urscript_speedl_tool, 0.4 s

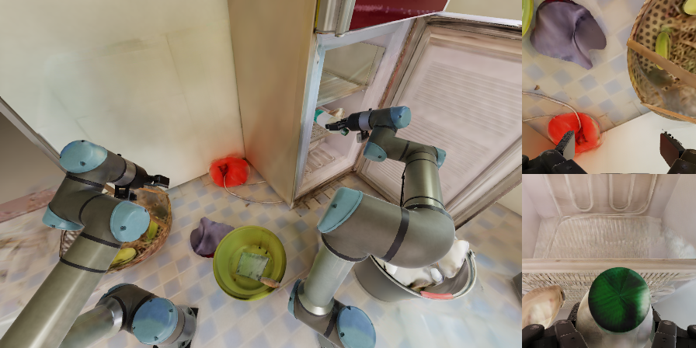R 327 518 824, -46 52 72, -84 0 -54, 65. L -407 546 479, -1 88 48, -100 -1 0, 88. Camera 967, -2 72 70, 100 2 0

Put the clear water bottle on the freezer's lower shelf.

speedl(in_tool([-0.063, 0.000, 0.142, 0.00, -0.05, -0.01]), a=5) # right
rq_move(183) # right
speedl(in_tool([0.000, 0.000, 0.000, 0.00, 0.00, 0.00]), a=5) # left
rq_move(0) # left
